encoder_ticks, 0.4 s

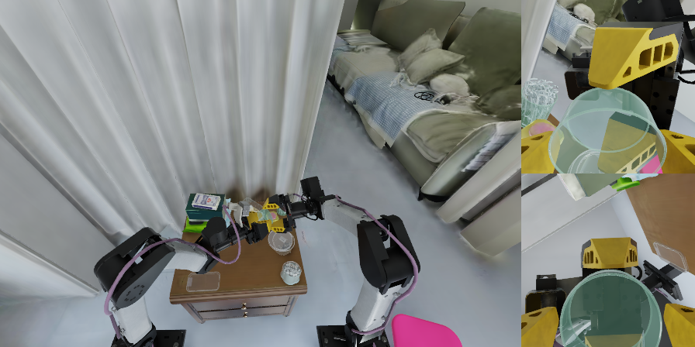R joints 15 104 67 -18 -72 63, 336 -60 171, -7 96 -26, -44 -26 -86, 71. L joints -40 106 40 65 20 -30, 327 -42 167, 50 -87 -2, -75 -44 50, 64. Camera -89 -11 822, 70 -3 -71, -2 -100 2
2216,3233,2815,1839,1233,2766,71,1594,3252,2503,2784,2273,1710,64

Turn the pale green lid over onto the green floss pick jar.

2216,3233,2811,1846,1232,2770,51,1593,3252,2503,2784,2273,1711,54
